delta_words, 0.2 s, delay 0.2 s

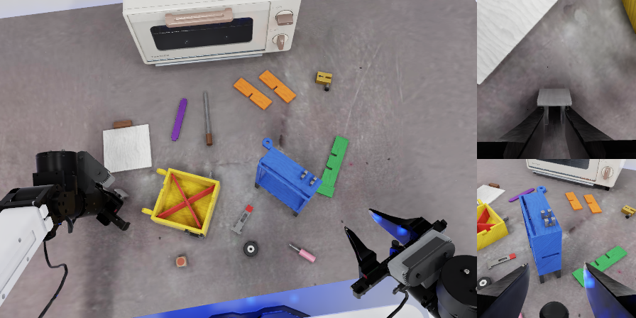R 196 574 100, -49 47 73, 83 0 55, 48. L -266 750 183, 22 93 28, 79 0 -62, 17. Camera 764, 0 94 34, 100 0 0

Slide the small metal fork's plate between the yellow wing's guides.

R tipaway 0 close 1 L up 7 near 1 tipaway 0 close 13
